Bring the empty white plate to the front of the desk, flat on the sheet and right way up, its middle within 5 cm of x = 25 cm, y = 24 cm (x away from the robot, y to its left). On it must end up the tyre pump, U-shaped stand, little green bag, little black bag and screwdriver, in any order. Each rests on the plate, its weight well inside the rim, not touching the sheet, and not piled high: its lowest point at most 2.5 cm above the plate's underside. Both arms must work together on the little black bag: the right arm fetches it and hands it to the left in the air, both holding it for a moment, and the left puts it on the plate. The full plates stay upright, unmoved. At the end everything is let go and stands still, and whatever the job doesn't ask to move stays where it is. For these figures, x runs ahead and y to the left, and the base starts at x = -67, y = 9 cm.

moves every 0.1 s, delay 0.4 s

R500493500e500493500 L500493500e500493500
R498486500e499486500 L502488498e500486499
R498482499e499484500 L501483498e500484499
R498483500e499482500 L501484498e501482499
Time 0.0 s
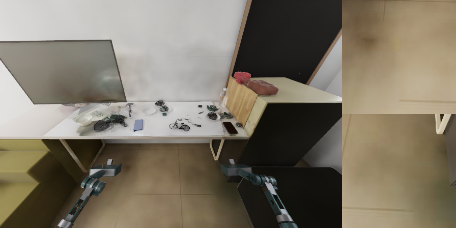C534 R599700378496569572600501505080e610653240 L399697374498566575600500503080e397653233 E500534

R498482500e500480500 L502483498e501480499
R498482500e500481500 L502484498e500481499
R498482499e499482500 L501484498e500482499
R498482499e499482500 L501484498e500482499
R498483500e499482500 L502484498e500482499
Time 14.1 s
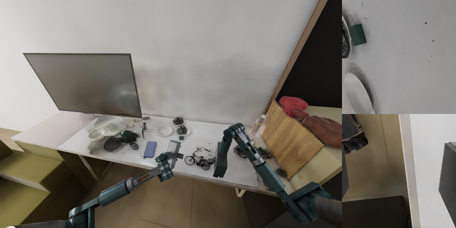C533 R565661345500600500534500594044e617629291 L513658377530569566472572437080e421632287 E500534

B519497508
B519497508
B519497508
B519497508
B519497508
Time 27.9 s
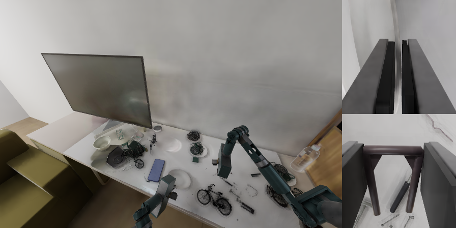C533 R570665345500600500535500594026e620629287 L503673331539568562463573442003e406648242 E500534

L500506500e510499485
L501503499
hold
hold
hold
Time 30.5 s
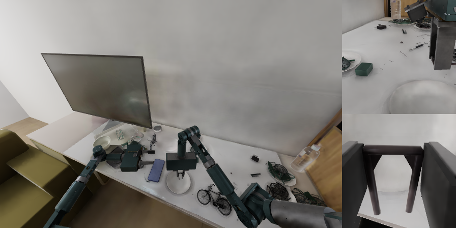C533 R512662341500600499600500503026e566625285 L475643357600501502502501400062e396640271 E500534

hold
R500515500
R501530499
R502538498
R501541498e518507500
R501534498e519505504
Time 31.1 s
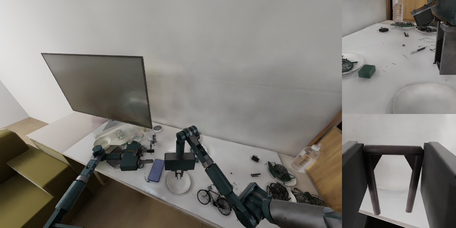C533 R511663341499600500600501502026e565625285 L474642358600500502502501400062e396639272 E500534

R504526500
R501514500500500500514
R500505499500500500511
R500501500500500500508e507498506
Re506497507
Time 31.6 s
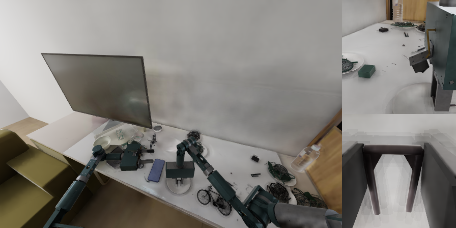C533 R512682341500600499600500501026e571628284 L474642358600500502502500400062e396639272 E500534

R502499501
hold
hold
R500485500
R500471501
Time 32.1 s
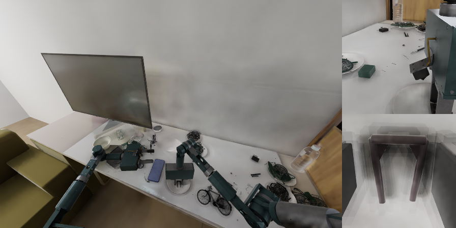C533 R511684341499600499600501502037e573628285 L474642358600500502502500400062e396639272 E500534

R511459502500497500500
R523453501500494500500
R541470501501488500500e540501515
R556489501501483500500e556506509
R566499501501482499500
R565500500500483500500
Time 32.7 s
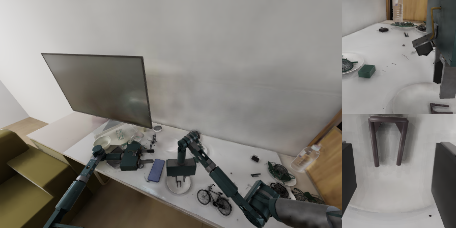C533 R515671340500600498600500505037e576627287 L474642358600500502502500400062e396639272 E500534

R565501500500483499500
R564501500501483499500
R564501500501483499500
R565502500500483499500
R561513499500483499500
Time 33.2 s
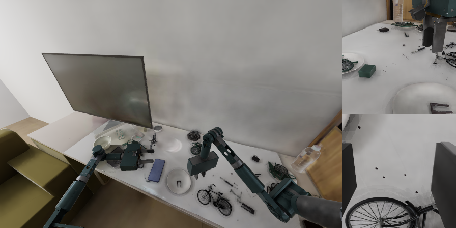C533 R542666340500600499594501535037e600630290 L473643358600500502502500400062e394640272 E500534

R557523499500482499500
R544525498499486499500
R531524498500491499500
R515513499500495500500
R505503498
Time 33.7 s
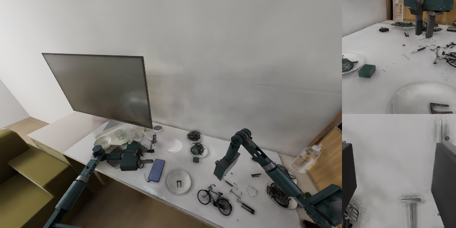C533 R574670340500600500576500564037e628628284 L473643358600500502502500400062e394640272 E500534

hold
hold
hold
R501510502500502500487
R501520504500504500487
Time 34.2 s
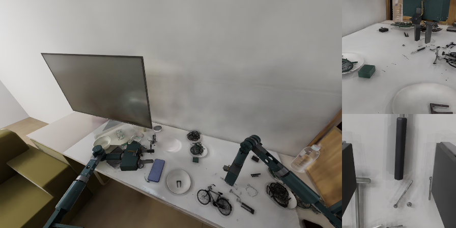C533 R586676340501600499568500574037e640625279 L475642358600500502502500400062e396639272 E500534

R501523501
R500521500
R500512499500500500476
R500504499500500500476
R500501500500500500495
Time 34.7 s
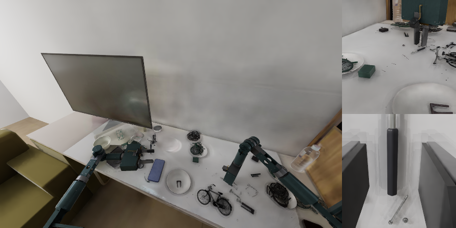C533 R586681342500600500570500572024e640626278 L475642358600500502502500400062e396639272 E500534

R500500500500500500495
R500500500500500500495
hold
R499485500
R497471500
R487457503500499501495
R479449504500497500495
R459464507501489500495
